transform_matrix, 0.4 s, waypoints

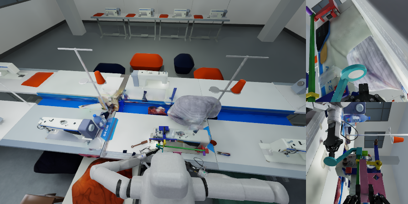R 179 -152 195, 54 84 -6, 3 6 100, 14. L 317 21 71, 41 -91 0, 45 21 -87, 0. Camera -42 72 1210, 64 0 -77, -1 -100 -1
right matrix: -0.841 0.027 0.540 0.179 0.541 0.057 0.839 -0.152 -0.008 0.998 -0.063 0.195; gripper: 0.014
left matrix: -0.791 0.453 0.411 0.317 -0.356 0.206 -0.912 0.021 -0.498 -0.867 -0.002 0.071; gripper: 0.000

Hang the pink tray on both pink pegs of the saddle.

right matrix: -0.846 0.010 0.533 0.207 0.533 0.023 0.846 -0.131 -0.003 1.000 -0.025 0.207; gripper: 0.000
left matrix: -0.791 0.452 0.412 0.317 -0.356 0.206 -0.911 0.020 -0.497 -0.868 -0.002 0.071
